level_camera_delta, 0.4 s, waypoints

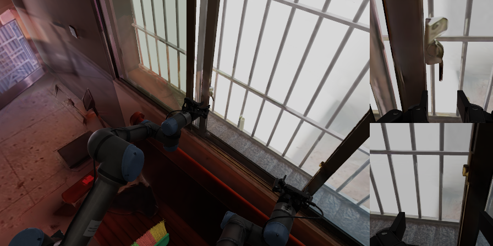R 470 955 482, 55 26 79, 82 0 -57, 87. L 113 968 951, 62 26 74, 77 0 -64, 37. Camera 1359, 0 76 65, 100 0 0

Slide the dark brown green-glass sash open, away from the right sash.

R500500500500500500501 L440482426500500500545
